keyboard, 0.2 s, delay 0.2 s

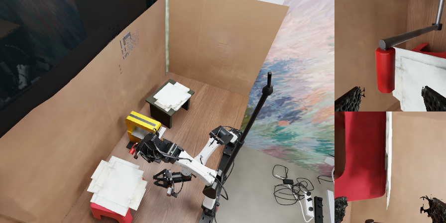R -63 1158 408, -99 2 -13, -2 -100 -2, 83. L -145 993 505, -68 65 35, 58 76 -28, 63. Camera 1367, 0 79 61, 100 0 0

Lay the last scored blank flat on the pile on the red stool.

R> d3 L> f1
